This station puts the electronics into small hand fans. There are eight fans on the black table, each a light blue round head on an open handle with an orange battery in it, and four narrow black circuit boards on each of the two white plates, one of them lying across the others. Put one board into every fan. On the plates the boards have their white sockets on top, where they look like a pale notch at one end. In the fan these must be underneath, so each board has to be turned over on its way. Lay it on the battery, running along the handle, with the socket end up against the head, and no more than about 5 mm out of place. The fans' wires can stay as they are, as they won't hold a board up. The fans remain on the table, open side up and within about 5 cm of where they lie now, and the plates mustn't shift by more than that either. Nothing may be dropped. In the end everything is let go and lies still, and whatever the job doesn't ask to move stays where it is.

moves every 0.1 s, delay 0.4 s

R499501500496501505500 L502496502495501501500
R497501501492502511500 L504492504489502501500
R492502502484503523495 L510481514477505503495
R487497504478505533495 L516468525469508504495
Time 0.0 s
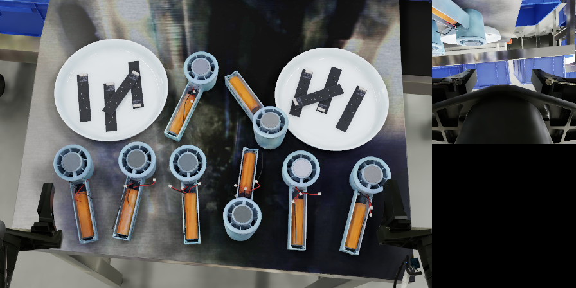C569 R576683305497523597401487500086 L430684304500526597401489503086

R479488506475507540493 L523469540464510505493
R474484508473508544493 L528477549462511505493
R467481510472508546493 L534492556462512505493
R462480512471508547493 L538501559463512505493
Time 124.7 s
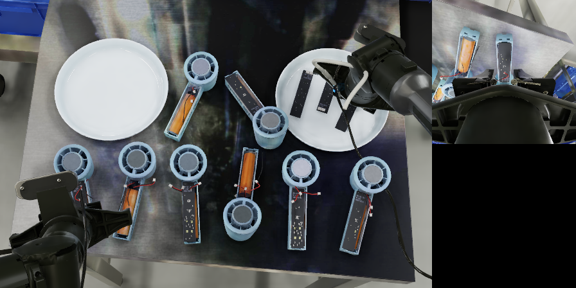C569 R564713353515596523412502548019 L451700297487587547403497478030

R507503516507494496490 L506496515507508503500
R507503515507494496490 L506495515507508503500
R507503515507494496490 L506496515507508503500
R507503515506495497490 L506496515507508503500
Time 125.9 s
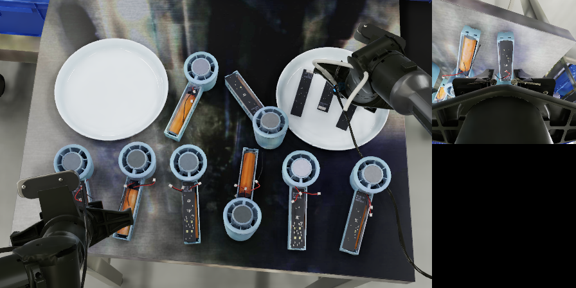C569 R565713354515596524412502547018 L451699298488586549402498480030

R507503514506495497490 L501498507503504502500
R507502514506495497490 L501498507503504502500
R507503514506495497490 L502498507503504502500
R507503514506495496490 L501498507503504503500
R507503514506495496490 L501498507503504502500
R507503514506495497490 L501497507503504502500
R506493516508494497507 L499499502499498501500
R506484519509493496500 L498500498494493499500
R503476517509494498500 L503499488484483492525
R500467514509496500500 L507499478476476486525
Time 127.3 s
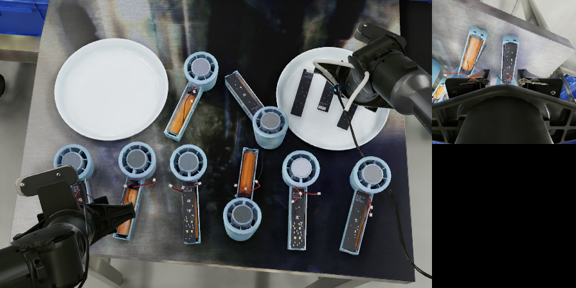C569 R565712354515596524411502546019 L453699296489592539405502469048

R443457481501510534500 L565481503475473459500
R439458477499510536500 L565474514478471458500
R437464469493511538500 L562462526481471457500
R436469464487511540500 L559453534483472456500
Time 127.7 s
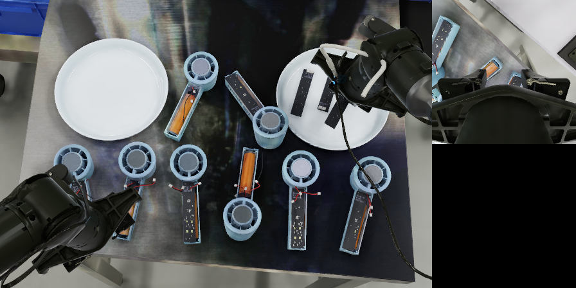C569 R556702348497598522418486555019 L463698287511599501423510437054

R437473460480512541500 L552440542487474455500
R438474459476513541500 L546431544488476454500
R442473462474514541500 L534427546492478456500
R446471465472514541500 L524427546495480459500
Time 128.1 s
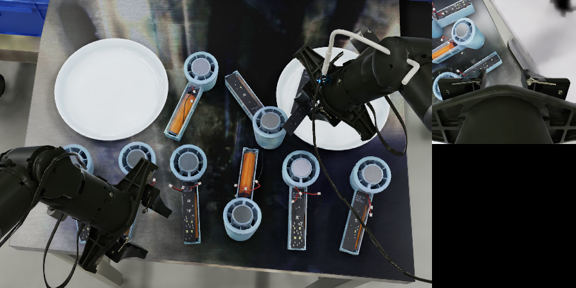C569 R538692338466592516434464566019 L480692289548586486449515416054

R457472476475514537500 L514441538499484468500
R467475484478514532500 L508453529501488476500
R479480493485512523500 L505466516501493484500
R486485498490509517500 L504474508501497488500
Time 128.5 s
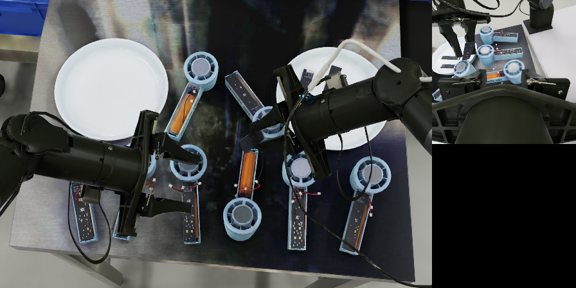C569 R515684320425566499467464587019 L494674305585552497486518403054

R492489501495505510500 L503478503500499490500
R496492501498502506500 L503479502500499491500
R498495500499501504500 L504479501501499491500
R498496499 L504479501501499491500
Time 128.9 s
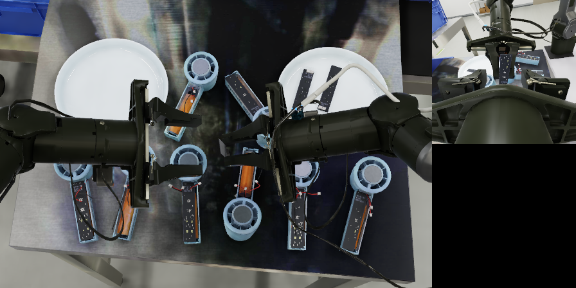C569 R504678314408540499490480597019 L496666313593536508501519402054

R498496499 L504479501501499492500
R498495500 L504479501500499492500
R498495500 L504479501500499492500
R498496500 L503480501500499492500
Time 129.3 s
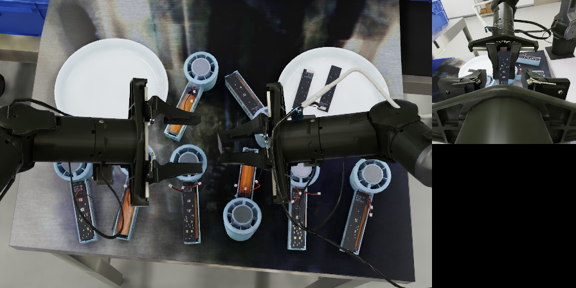C569 R503677314406535501494482598019 L496666314593536508502519402054

R498496500 L503480501500499492500
R498496500 L503480500500499492500
R498496500 L504480500500499492500
R498496500 L504480500500499492500
R498496499 L504480500500499492500
R499498499 L503480500500499492500
L503480501500499492500
L503482500501500493500
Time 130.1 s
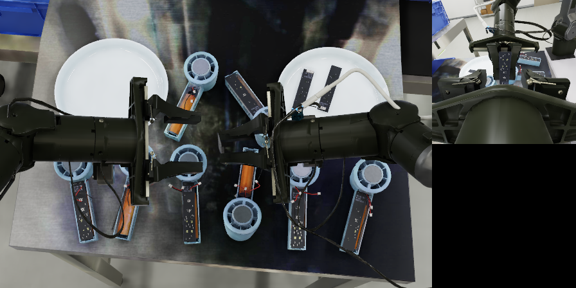C569 R503677314406534502495482598019 L496665314593535508502519402054

L503483500501500493500
L503483500501500493500
L503484500501499493500
L502484500501499494500
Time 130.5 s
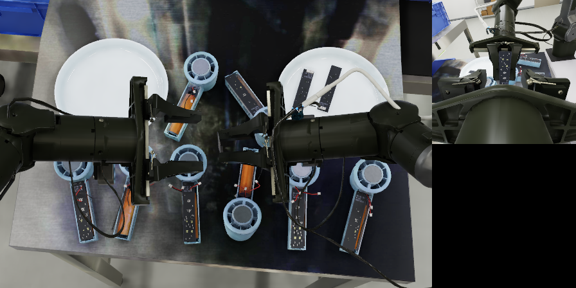C569 R502676314406533502495482598019 L496665314593534509502519402054

L502485500501500494500
L502485500500500494500
L502485499500500494500
L502486499500500494500
